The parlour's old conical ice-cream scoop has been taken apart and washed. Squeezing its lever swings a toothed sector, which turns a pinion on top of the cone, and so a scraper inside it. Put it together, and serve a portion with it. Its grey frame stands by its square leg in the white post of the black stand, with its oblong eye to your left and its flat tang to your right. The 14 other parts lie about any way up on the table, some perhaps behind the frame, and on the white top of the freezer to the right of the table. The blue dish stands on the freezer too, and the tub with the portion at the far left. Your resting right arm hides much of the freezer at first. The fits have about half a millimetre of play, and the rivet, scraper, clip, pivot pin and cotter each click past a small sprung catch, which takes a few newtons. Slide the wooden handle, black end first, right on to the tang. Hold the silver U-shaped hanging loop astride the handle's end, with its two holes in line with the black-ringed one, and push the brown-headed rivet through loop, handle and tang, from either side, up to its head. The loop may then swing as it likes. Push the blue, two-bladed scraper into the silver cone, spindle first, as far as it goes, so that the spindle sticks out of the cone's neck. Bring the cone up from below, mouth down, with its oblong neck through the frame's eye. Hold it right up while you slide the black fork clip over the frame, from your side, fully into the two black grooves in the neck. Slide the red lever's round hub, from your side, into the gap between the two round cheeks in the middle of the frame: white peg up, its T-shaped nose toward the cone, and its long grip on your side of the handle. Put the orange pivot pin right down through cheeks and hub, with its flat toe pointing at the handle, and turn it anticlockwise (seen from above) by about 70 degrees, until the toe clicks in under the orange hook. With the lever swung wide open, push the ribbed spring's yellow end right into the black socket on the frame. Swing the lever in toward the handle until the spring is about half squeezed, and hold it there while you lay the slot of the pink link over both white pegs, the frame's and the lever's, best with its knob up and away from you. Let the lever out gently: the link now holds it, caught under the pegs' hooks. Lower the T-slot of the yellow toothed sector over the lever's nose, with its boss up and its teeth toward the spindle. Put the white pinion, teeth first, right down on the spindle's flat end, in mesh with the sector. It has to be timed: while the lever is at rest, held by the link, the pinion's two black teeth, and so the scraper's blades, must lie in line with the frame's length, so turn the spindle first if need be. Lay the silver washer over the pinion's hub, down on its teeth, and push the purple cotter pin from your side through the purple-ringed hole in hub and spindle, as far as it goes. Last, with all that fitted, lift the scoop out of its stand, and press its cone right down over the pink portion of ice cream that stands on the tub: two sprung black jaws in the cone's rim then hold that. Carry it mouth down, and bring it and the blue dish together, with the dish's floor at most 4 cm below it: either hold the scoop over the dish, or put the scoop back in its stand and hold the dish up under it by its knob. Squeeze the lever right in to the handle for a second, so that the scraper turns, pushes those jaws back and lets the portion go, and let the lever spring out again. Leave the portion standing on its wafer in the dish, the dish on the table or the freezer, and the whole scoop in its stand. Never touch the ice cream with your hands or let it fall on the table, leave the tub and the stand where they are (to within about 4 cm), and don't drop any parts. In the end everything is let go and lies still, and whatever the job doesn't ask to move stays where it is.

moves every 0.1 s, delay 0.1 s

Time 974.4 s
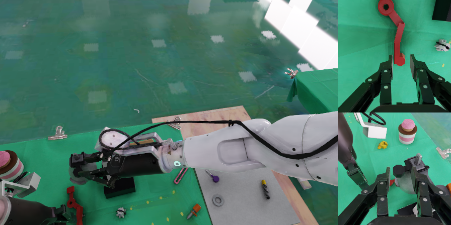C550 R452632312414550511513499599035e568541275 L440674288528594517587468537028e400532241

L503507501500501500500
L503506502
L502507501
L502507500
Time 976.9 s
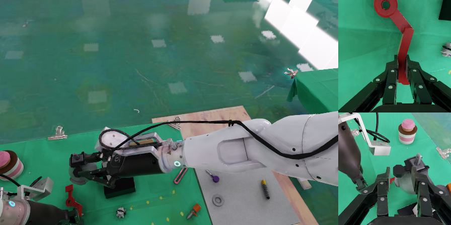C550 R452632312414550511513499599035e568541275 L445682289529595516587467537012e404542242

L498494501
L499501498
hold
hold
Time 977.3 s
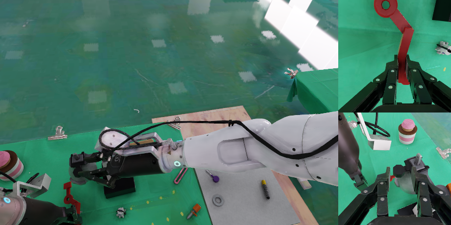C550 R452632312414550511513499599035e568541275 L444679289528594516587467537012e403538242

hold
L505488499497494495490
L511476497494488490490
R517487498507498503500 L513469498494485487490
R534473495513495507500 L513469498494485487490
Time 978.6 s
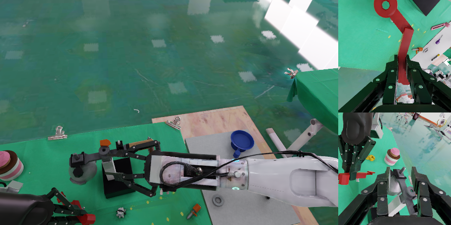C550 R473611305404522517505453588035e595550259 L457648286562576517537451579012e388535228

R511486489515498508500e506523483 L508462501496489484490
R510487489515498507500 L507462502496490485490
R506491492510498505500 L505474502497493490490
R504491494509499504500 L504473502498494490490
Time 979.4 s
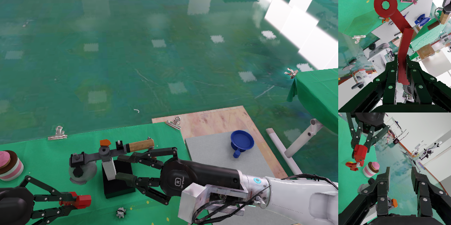C550 R480602299401501516510425565035e596562252 L461622287580553528500453588012e381536217

R503490491511499505500 L504460506498494488490
R501493493506499503500 L503474504499497492490
R501494495506499503500 L503478506499497493490
R501493495508499503500 L504475507498496492490
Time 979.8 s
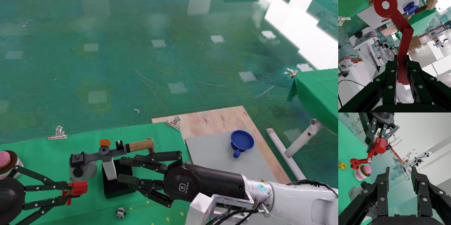C550 R481599296401495514513418556035e595566250 L462611289584544532489456589012e380536214

R500493493507499504500 L505472508499497492490
R500494495506499503500 L504478506500498494490
R499495496505499502500 L503481505500498495490
R499496497504499502500 L503486503499498496490
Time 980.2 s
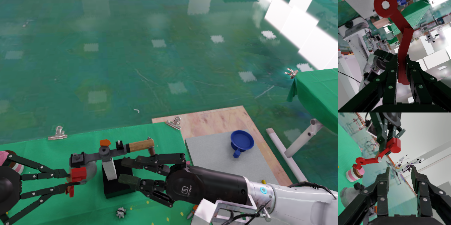C550 R482597295401489513516413547035e592570250 L463601292587536535481459589012e379536213

R495497497503500502500e497507496 L502492502
R491497497e498506496 L501496502
R491497498502500501500 L500497502
R493497500 L500497502
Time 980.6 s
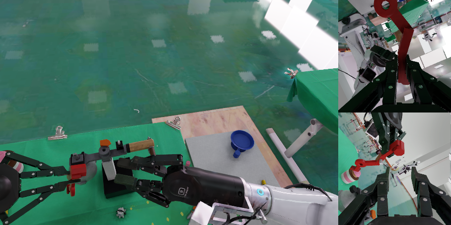C550 R480596294402487512517412543035e590571249 L464599292587534535479461590012e379536213

R492497500502499501500 L500497502
R492496499 L501498501
R494496499
R497497499
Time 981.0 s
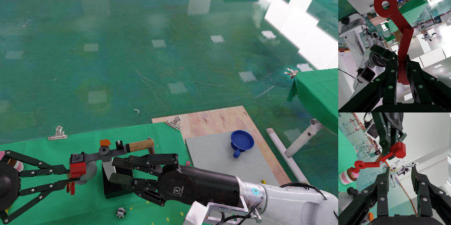C550 R478595294402486511517411542035e589572250 L464599292587534536479461589012e379536213

R498499501
R499498500
R499498500
R499498500
hold
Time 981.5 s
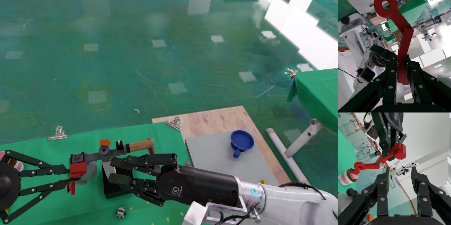C550 R478595294402486511517411542035e589572250 L464599292587534536479461589012e379536213

hold
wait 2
R492497502
R485496503500501501500
R487496502
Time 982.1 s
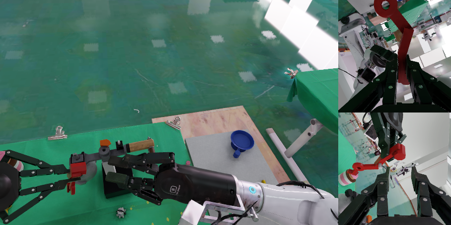C550 R476594294402486511518411541035e589572250 L464599292587534536479461589012e379536213

R490499501
R491500502
R491499502
R492498501
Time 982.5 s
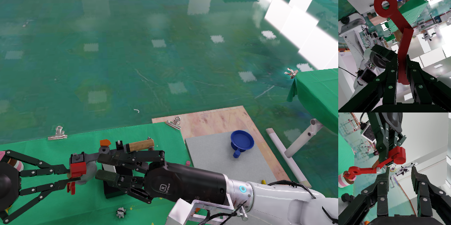C550 R471593295402485512518411541035e588572251 L464599292587534536479461589012e379536213

R494499501
R494499501
R494498502
R493498501
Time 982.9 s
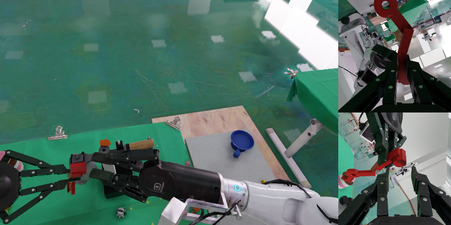C550 R469593295402485512519411541035e588572251 L464599292587534536479461589012e379536213

R495499501500500500474
R498500500500500500474
R500500501500500500483
hold
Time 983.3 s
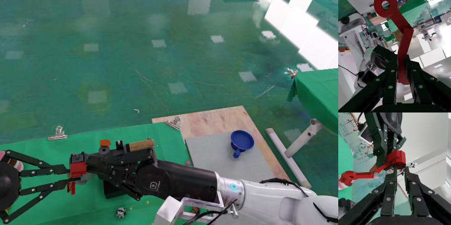C550 R467592295402485512519411541011e587572252 L464599292587534536479461589012e379536213

hold
hold
hold
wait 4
R500500500500500500534
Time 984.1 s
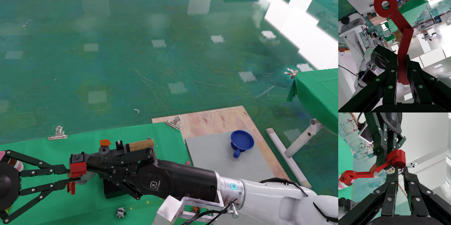C550 R467593295402485512519411541009e587572252 L464599292587534536479461589012e379536213

R500500500500500500534
R500500500500500500524
R500500500500500500506
hold
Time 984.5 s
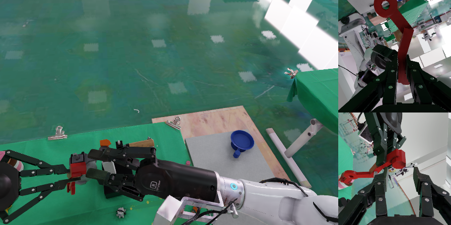C550 R467593295402485512519411541042e587572252 L464599292587534536479461589012e379536213

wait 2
R508501499
R515502498
R517505498
R511505498
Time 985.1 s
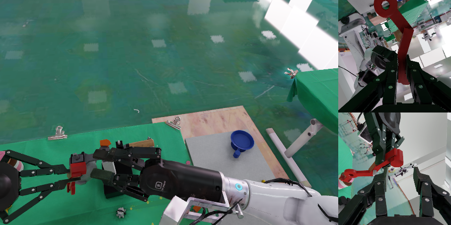C550 R470592295402484512519411541042e588572251 L464599292587534536479461589012e379536213

R508504498
R509503498
R510504499
R509504499
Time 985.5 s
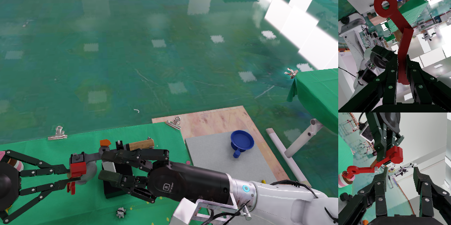C550 R474593295402484512519411541042e588572251 L464599292587534536479461589012e379536213

R509504498
R509504498
R507504499
R504503499
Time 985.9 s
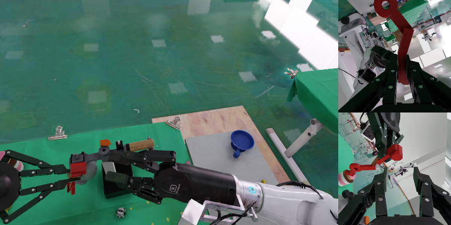C550 R477593294402484512519411541042e589572250 L464599292587534536479461589012e379536213

R502503499
R502503499
R501503499
R501503499
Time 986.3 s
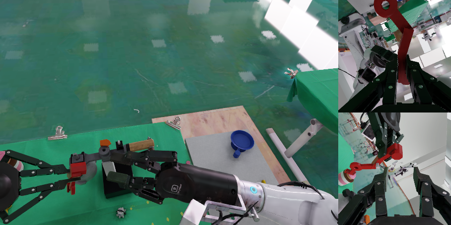C550 R477593294402484512519411541042e589572250 L464599292587534536479461589012e379536213

R501502499
hold
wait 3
R506502499 L499501499501500499490
R511503497 L499502498
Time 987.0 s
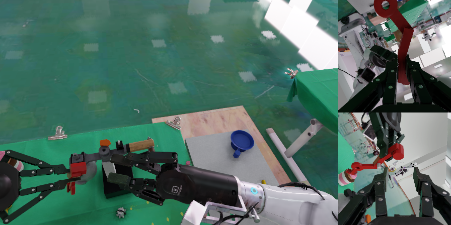C550 R478594294402485512519411541042e589572250 L464598292587533536478460589012e379536213

R512503497501500499500 L499503498
R508502498
R500500500
R494499500
